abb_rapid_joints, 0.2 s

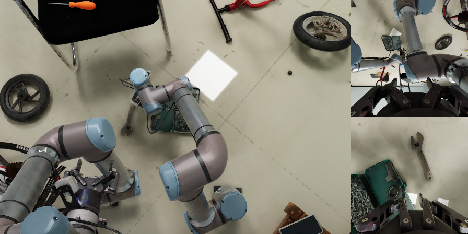R joints 120 -62 94 -122 -89 58, 484 124 63, 0 0 -100, 47 88 0, 43. L joints -73 -114 62 15 -82 -165, 130 166 623, 80 10 -59, -5 99 11, 87. Camera 113 -105 1439, 20 6 -98, 8 -100 -4
T_ROB_R: MoveAbsJ [119.5,-61.8,93.8,-121.8,-89.5,58.1], vmax, fine, tool0;
T_ROB_R: g_MoveTo 42.5;
T_ROB_L: MoveAbsJ [-72.9,-114.2,62.3,15.1,-82.3,-165.5], vmax, fine, tool0;
T_ROB_L: g_MoveTo 87.5;

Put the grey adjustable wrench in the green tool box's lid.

T_ROB_R: MoveAbsJ [130.7,-60.4,94.7,-124.1,-89.5,52.1], vmax, fine, tool0;
T_ROB_R: g_MoveTo 42.9;
T_ROB_L: g_MoveTo 87.6;
